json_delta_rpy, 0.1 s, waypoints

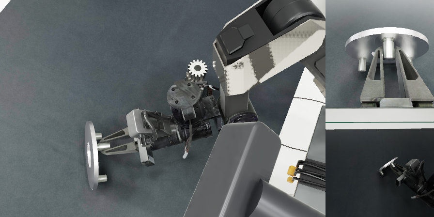R 406 286 110, 79 58 -21, 59 -81 0, 14. Camera 253 363 659, 15 -33 -93, -90 -43 0

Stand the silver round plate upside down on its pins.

{"arm": {"position": {"x": -14.9, "y": -11.4, "z": -17.1}, "rotation": {"roll": 0.3, "pitch": -0.2, "yaw": 0.0}, "grip": 0.11}}
